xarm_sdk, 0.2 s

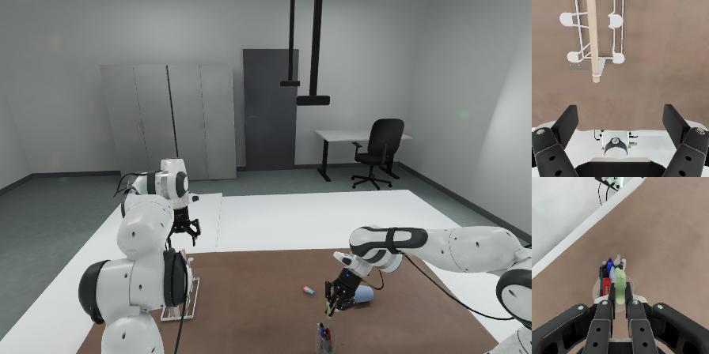R 318 -105 171, -33 56 -76, 79 60 10, 13. L 513 436 337, -15 -3 -99, 5 -100 3, 88. Camera -411 180 976, 93 -7 -36, -7 -100 0
right.set_servo_cartesian([318.3, -104.6, 170.7, 172.6, -39.7, 131.8])
right.set_gripper_position(126)
left.set_servo_cartesian([513.3, 435.8, 336.9, 178.4, 8.8, 2.7])
left.set_gripper_position(846)

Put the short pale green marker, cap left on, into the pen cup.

right.set_servo_cartesian([317.5, -101.6, 135.7, 172.9, -39.7, 131.8])
right.set_gripper_position(1)
